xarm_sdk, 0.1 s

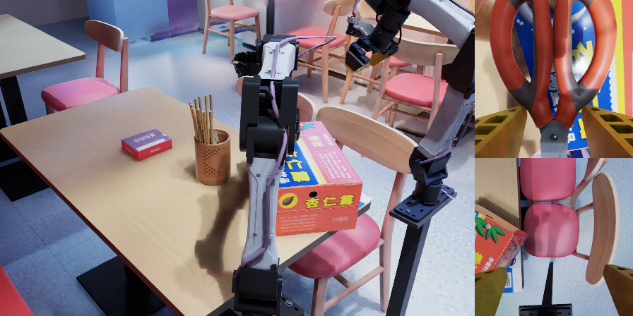R 274 -357 294, 44 -1 -90, -2 -100 0, 94. L 256 4 200, 12 -14 -98, -71 -70 1, 52. Camera -406 728 729, 64 -58 -51, -67 -74 0
right.set_servo_cartesian([273.5, -356.7, 294.2, 179.7, -26.0, -0.9])
right.set_gripper_position(850)
left.set_servo_cartesian([256.2, 4.4, 199.7, 179.5, -10.6, -45.5])
left.set_gripper_position(471)

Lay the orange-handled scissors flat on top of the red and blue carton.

right.set_servo_cartesian([273.5, -356.6, 294.2, 179.7, -26.0, -0.9])
left.set_servo_cartesian([257.9, -27.3, 206.9, 179.5, -13.0, -43.9])
left.set_gripper_position(97)
